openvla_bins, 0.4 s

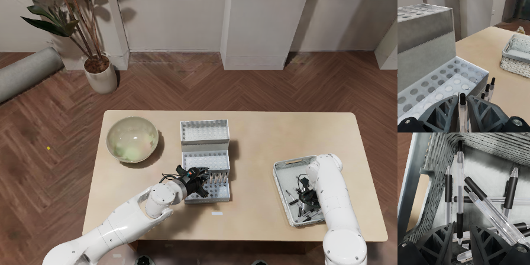R 447 291 1277, 10 65 75, -51 -61 60, 18. L 29 147 1212, 62 -29 73, 69 64 -34, 9. Camera 1300, 0 -50 -87

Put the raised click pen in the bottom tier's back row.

130 138 139 128 128 128 51 128 137 145 128 128 128 0
